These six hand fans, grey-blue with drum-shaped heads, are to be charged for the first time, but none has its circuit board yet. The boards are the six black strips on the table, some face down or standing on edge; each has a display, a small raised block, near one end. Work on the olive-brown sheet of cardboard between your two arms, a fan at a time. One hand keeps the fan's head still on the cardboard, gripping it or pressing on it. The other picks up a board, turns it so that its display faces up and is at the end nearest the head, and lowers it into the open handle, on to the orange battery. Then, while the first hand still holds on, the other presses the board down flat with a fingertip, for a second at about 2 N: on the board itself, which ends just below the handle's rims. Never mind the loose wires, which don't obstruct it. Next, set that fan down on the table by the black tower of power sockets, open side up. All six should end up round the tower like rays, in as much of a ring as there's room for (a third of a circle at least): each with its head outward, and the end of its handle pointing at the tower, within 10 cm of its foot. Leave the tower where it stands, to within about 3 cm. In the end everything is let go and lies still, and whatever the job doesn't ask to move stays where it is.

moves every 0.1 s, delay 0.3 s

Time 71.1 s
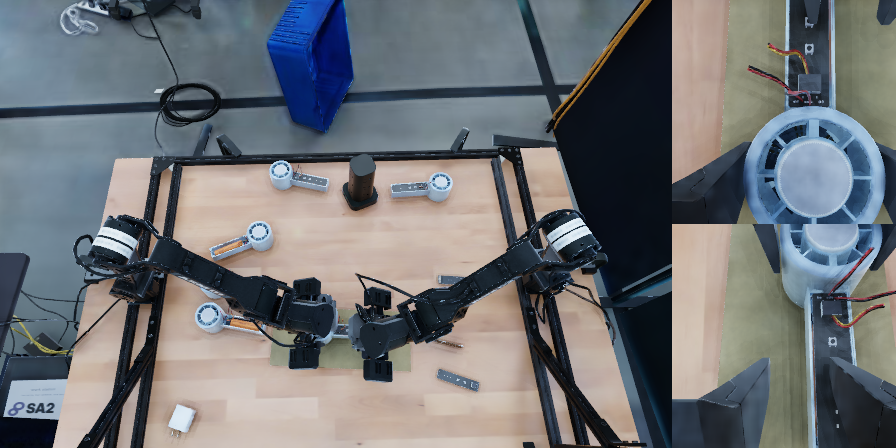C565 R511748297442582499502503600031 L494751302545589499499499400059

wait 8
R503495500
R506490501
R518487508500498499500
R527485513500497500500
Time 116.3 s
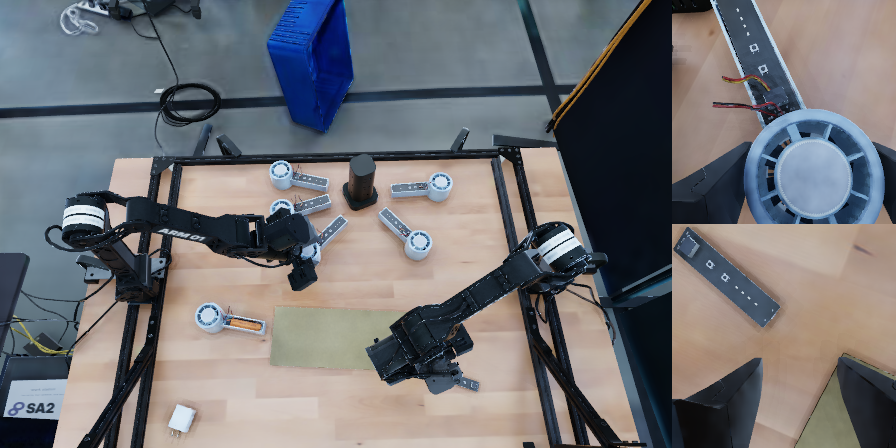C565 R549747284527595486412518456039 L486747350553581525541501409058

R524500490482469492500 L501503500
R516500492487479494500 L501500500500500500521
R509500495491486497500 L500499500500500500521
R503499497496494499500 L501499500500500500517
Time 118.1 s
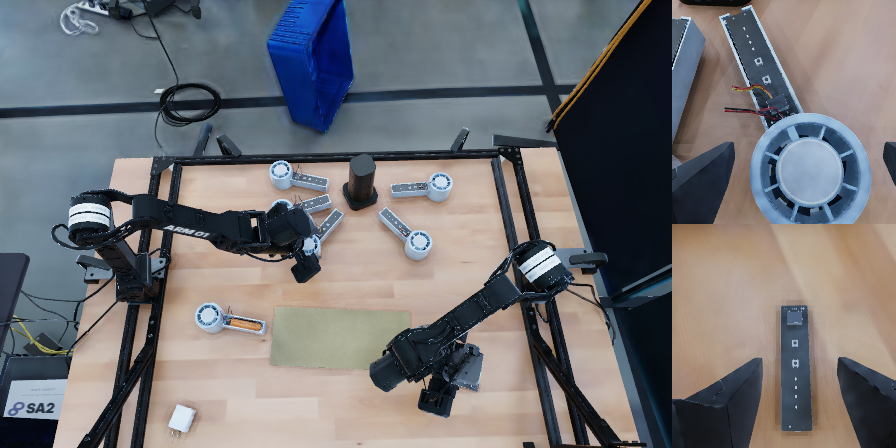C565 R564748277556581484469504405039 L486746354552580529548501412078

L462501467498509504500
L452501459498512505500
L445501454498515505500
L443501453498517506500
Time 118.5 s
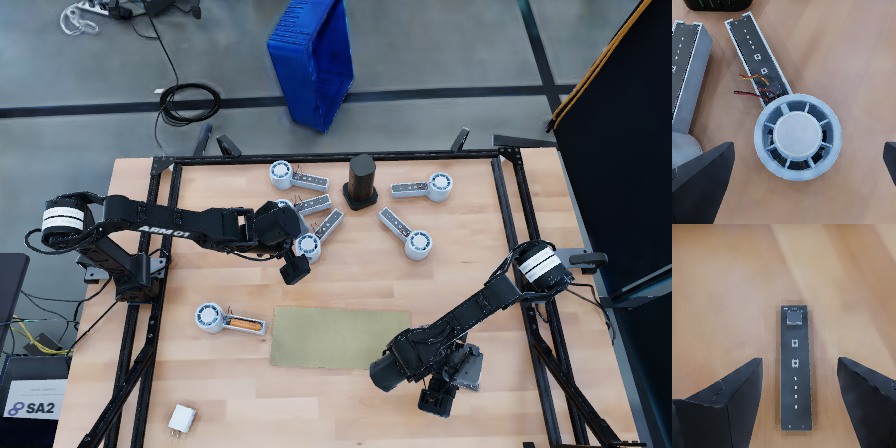C565 R564748277556581484469503405039 L477739347552582525543501410078

L443500452498520506500
L443500452498523506500
L448500456499525506500
L452500460500525505500
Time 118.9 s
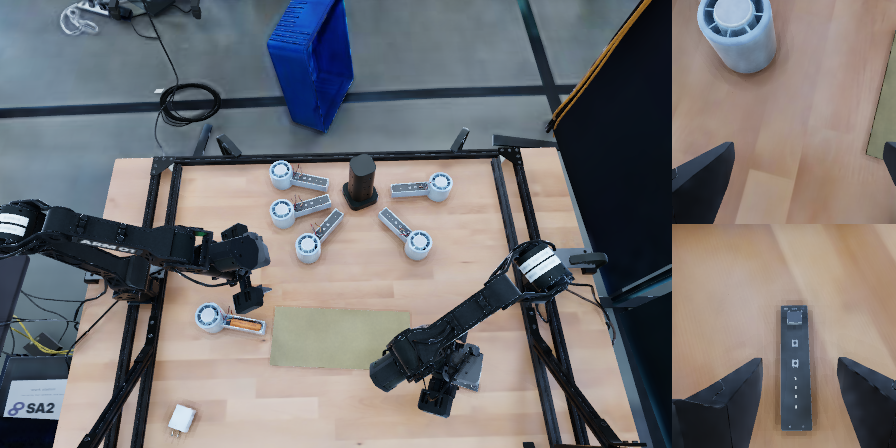C565 R564748277556581484469503405039 L456738328550586511521501402078

L466500471500519504500
L477500481500514503500
L490500492500506501500
L496500497
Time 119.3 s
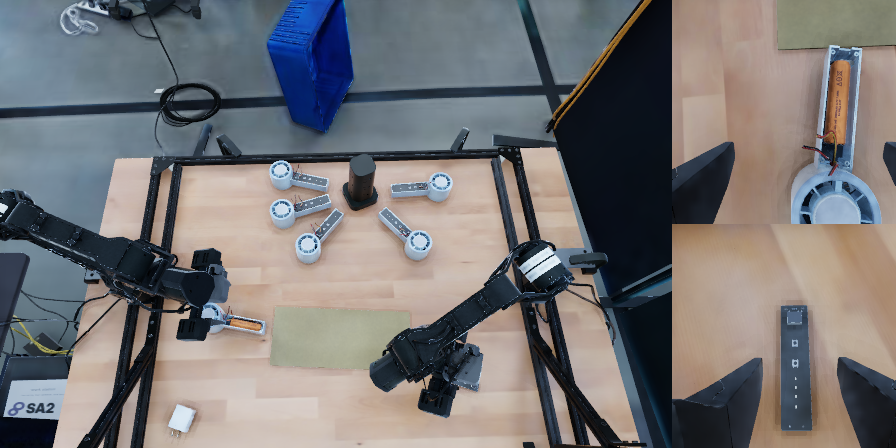C565 R564748277556581484469503405039 L439738313545589496491500400078

hold
hold
hold
R501504500 L498505500
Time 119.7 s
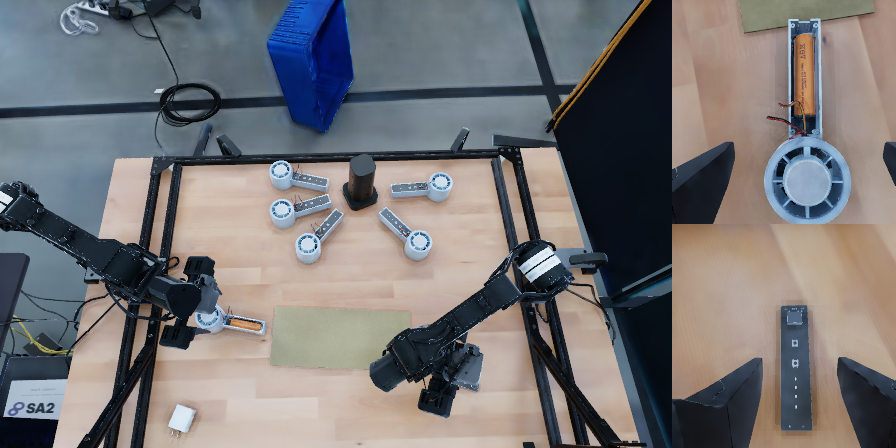C565 R564748277556581484469504405039 L435738309544590492482500402078

R500508500 L497507500
R500514501 L495513500
R499518500 L494516500
R499518501 L493520501500501500500
R499518501 L493521500
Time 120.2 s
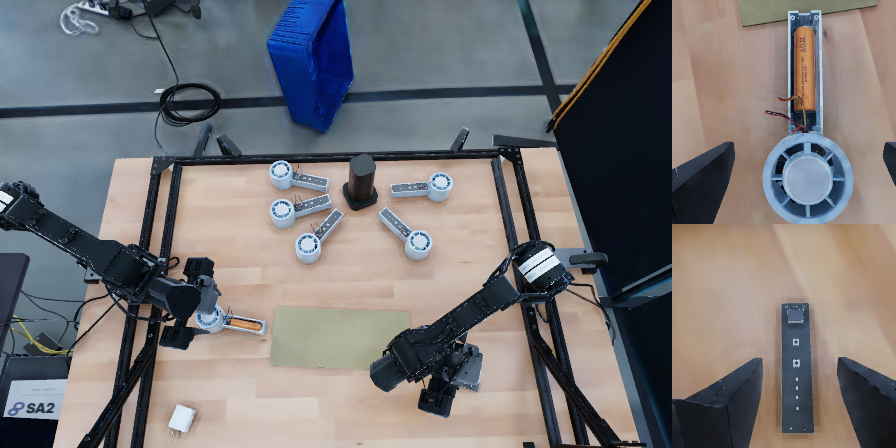C565 R564750277556581484469504405039 L434740309543590492482500402078

R500512501 L496519500
R500506500 L498517500
R499501500500500501468 L500511500
R500501500500500500468 L500508500
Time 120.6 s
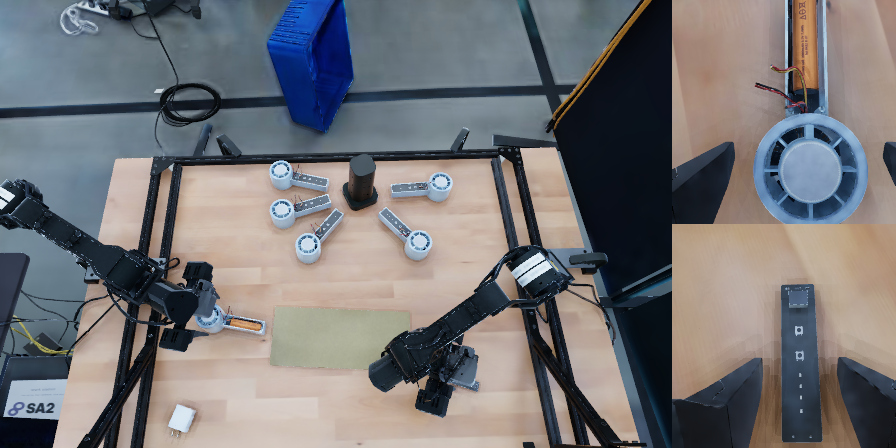C565 R564757277556581484468504405039 L431747309544590492481500402078

R500501500500500500480 L500504500500500500464
R499500500500500500489 L500501500500500500464
R500500500500500500489 L500500500500500501476
R500500500500500500489 L500500500500500500484
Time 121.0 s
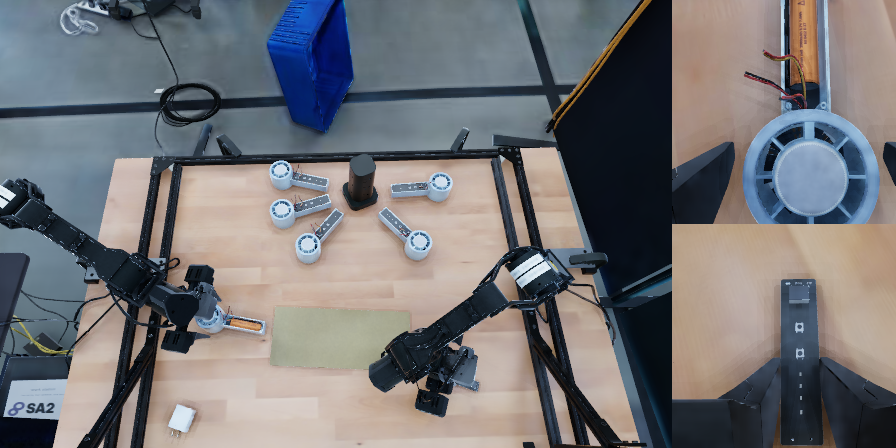C565 R564758277556581484468504405019 L432751309545589491482499402067

L500500500500500500484
L500500500500500500484
hold
hold
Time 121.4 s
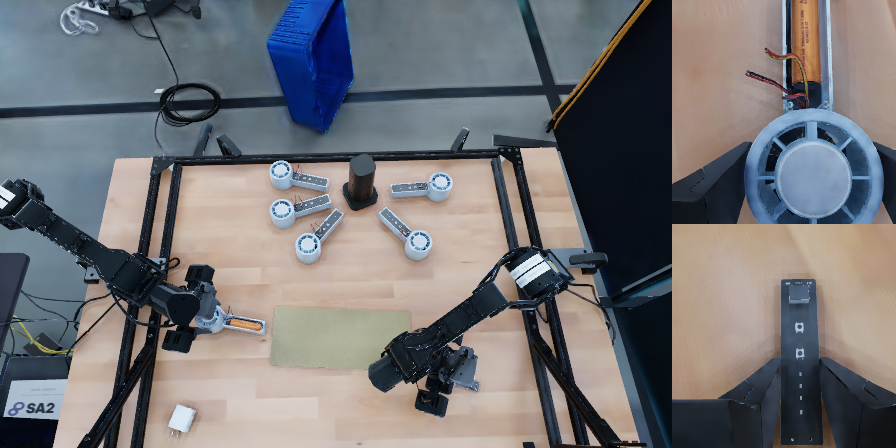C565 R564758277556581484468504405019 L432751309545589491482500402059

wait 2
R498491501501502501490 L504492499
R497482501502504501490 L508483499
R490477504507512504490 L528478496499498499490
R485478507512519506490 L544480495499497499490
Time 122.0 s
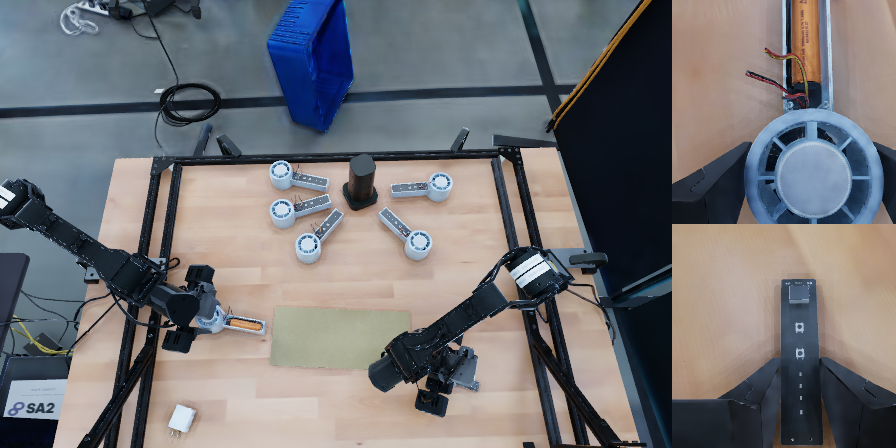C565 R564757277556581484468504405019 L432751309544589492482500402059

R476484512516531509490 L562489492499496499490
R471490513518538511490 L570496490500495499490
R469493515517544511490 L576500490500495498490
R468493515516546512490 L576499491499495498490
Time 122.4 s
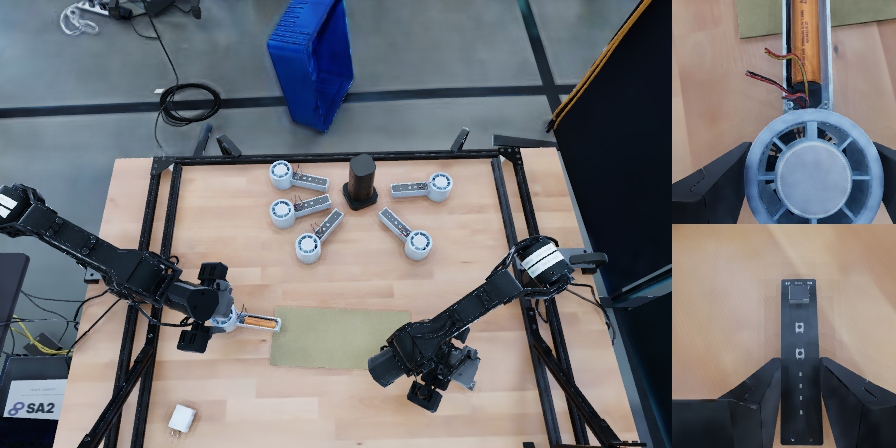C565 R560749280548586484450512414019 L444745308543590493485499401059

R468493515512548512490 L573499492499495498490
R468493514509549514490 L571499491500495499490
R468492515505550514490 L555503492500496499490
R468491515502550514490 L541505495500497499490
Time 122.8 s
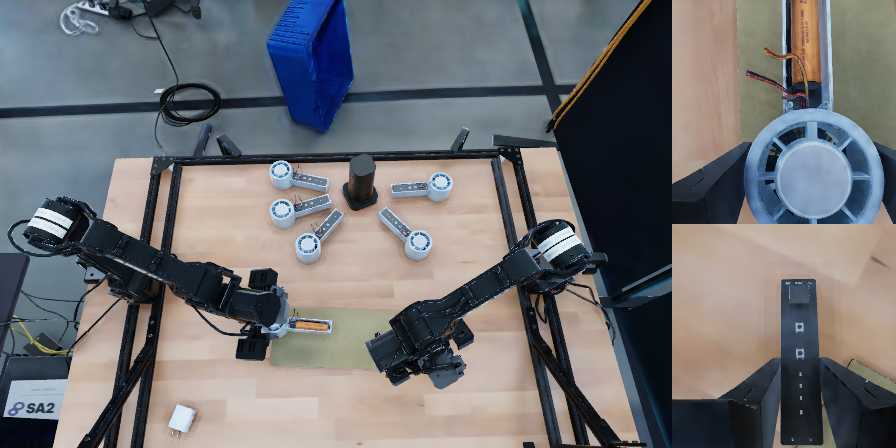C565 R548746286524596485409516462019 L473746305545589496492499400059

R468492515498551514490 L520510499
R468492515496551515490 L509510499
R467491515492551516490 L502508500
R468490515489550517490 L501504500
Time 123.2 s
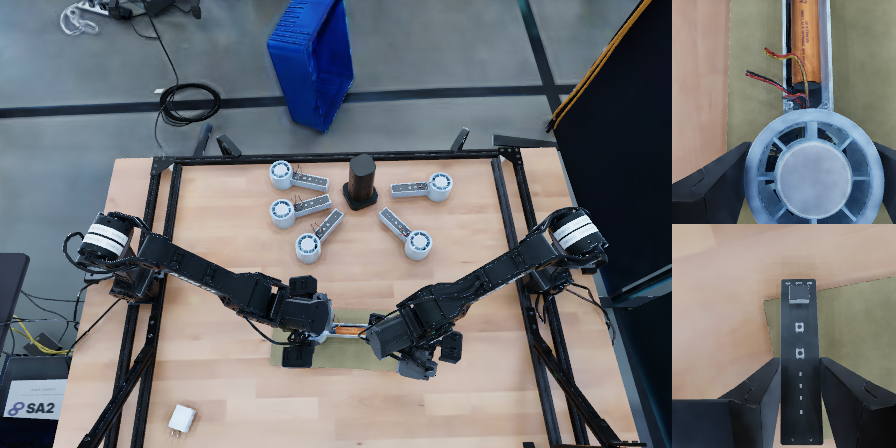C565 R536743292494599487405499530019 L492748303545589498496499400059

R469492515485548517490
R470491515483547517490
R476500512484538515490
R481509510487530512490
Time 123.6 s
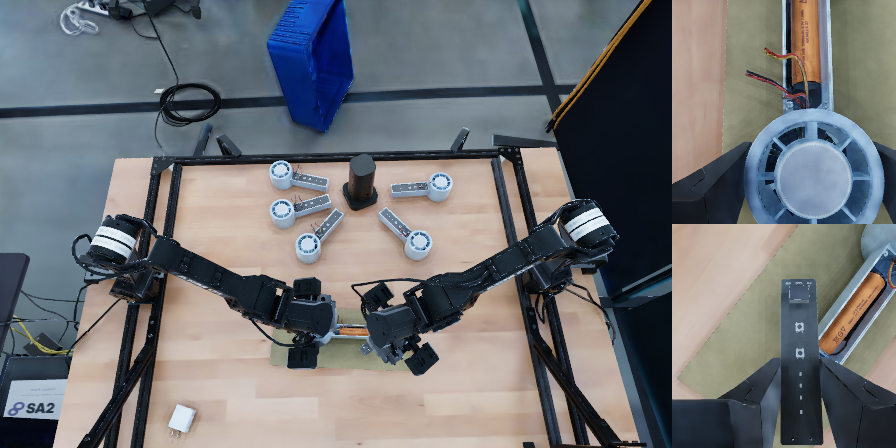C565 R523740298461592492457489590019 L493751302546589498497499400059

R489517505492516507490
R494519503495508504490
R498513501
R499504500
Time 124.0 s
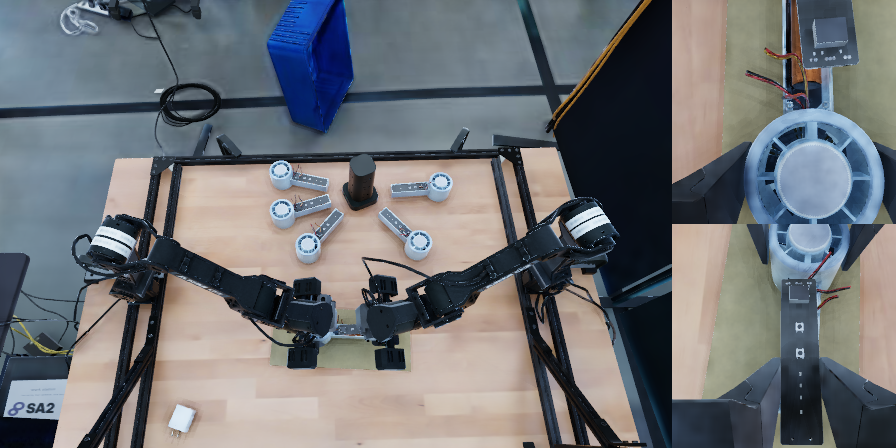C565 R515743302443582498500503600019 L493751302546589498497499400059

hold
hold
hold
hold
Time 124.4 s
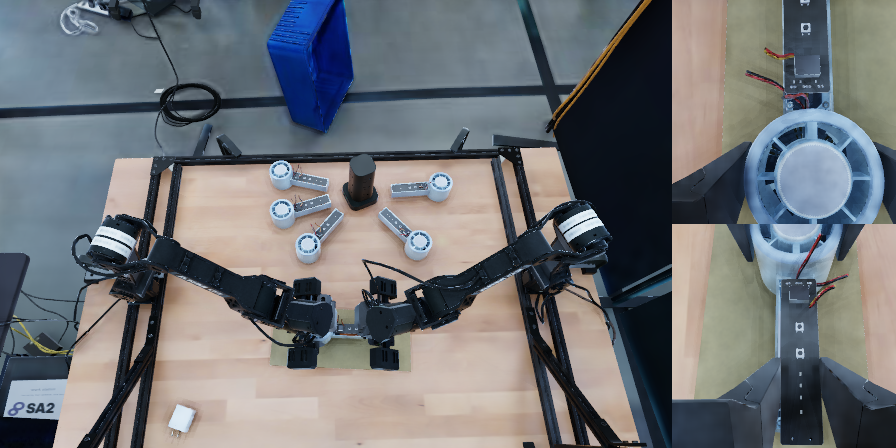C565 R514746302442582497502504600019 L493751302546589498497499400059

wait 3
R499500499
R497500500
R496501499501500500490
R496502499
R498504500
R499505500
R500505500
R501504500
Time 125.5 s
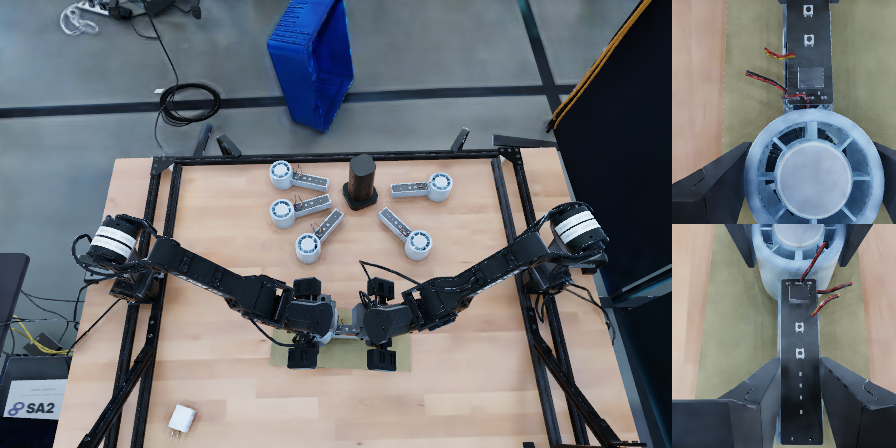C565 R513747302442582498502503600019 L493751302546589498497499400059

R501502500
hold
hold
hold
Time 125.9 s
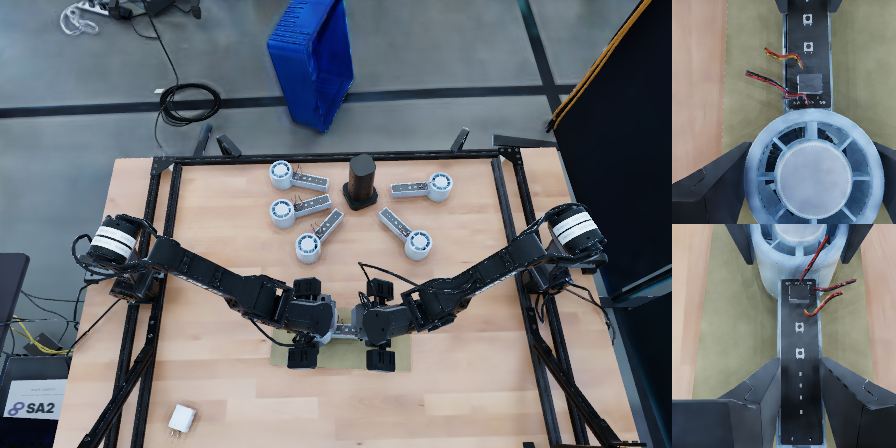C565 R513748302442582498502503600019 L493751302546589498497499400059

hold
R500500500500500500514
R500500500500500500513
R500500500500500500510
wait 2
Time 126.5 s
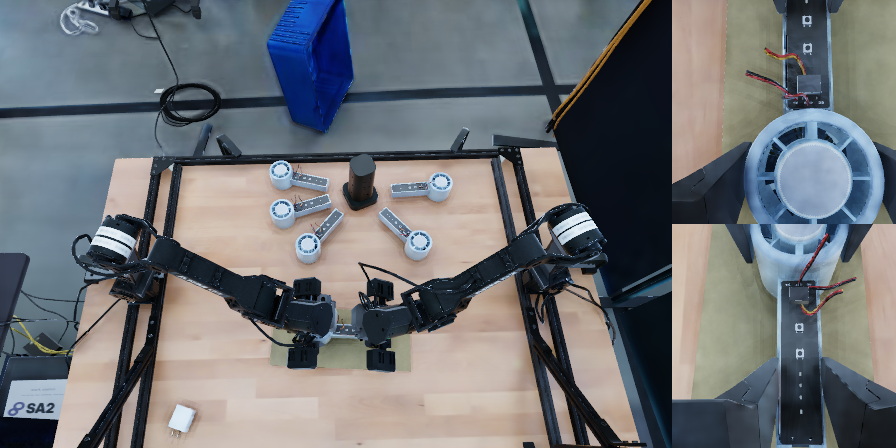C565 R513748302442582498502503600026 L493751302546589498497499400059

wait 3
R500497499
R500494499
R497495493
R495498489
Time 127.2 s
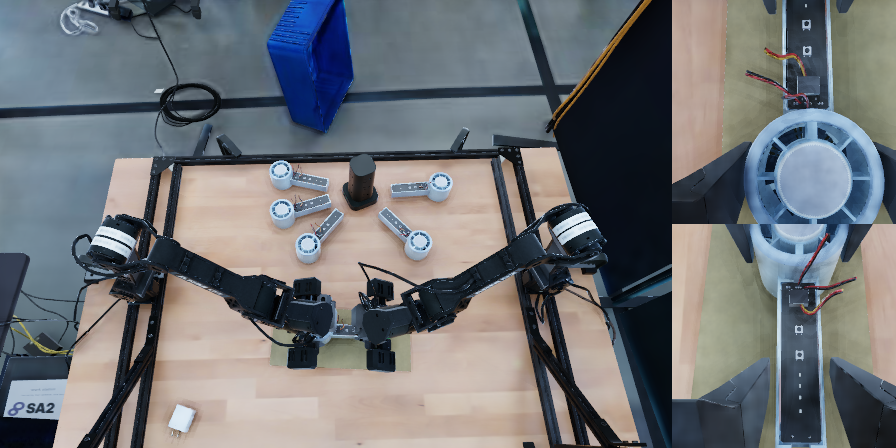C565 R513748302442582498502503600031 L493751302546589498497499400059

R495501488500501499500
R496503491
R498504496
R499505499
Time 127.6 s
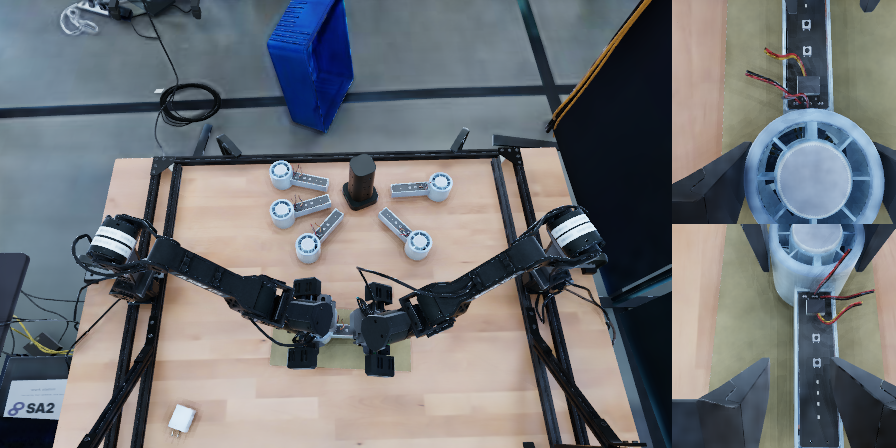C565 R511747298443582498501503600031 L493751302546589498497499400059

R500505500
R500503500
hold
hold
